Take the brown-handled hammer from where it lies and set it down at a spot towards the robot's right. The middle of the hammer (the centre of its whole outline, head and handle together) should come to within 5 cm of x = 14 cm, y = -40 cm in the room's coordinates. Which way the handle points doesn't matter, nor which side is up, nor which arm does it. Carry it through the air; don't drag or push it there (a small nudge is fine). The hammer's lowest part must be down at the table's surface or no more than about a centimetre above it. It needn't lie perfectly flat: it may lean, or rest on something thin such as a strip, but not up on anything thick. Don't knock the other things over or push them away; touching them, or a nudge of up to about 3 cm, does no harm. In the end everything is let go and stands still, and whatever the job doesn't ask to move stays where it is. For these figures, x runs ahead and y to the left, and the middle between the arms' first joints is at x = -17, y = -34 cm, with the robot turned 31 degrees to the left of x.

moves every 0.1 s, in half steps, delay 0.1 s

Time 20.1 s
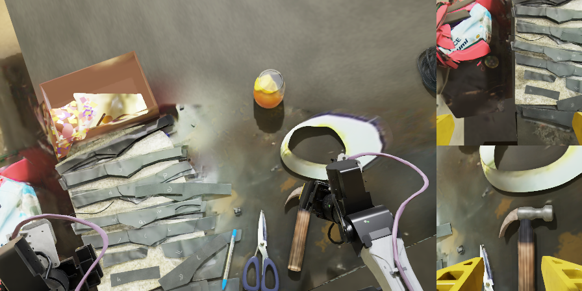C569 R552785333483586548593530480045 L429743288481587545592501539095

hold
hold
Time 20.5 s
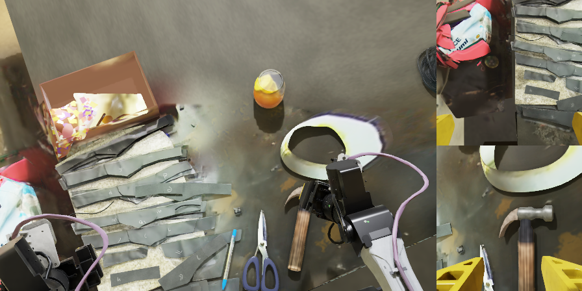C569 R552785333483586548593530480045 L429743288481587545592501539095

hold
hold
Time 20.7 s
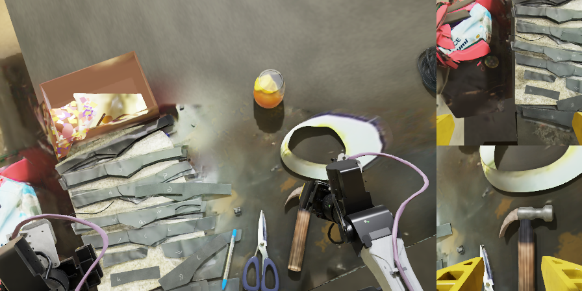C569 R552785333483586548593530480045 L429743288481587545592501539095

hold
hold
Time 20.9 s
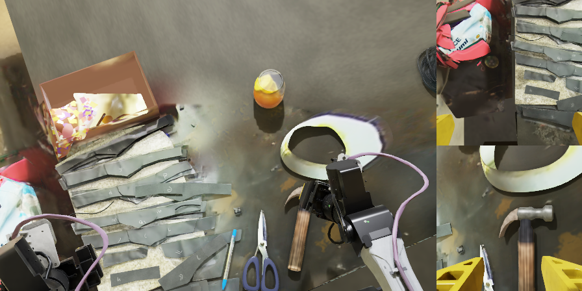C569 R552785333483586548593530480045 L429743288481587545592501539095

done
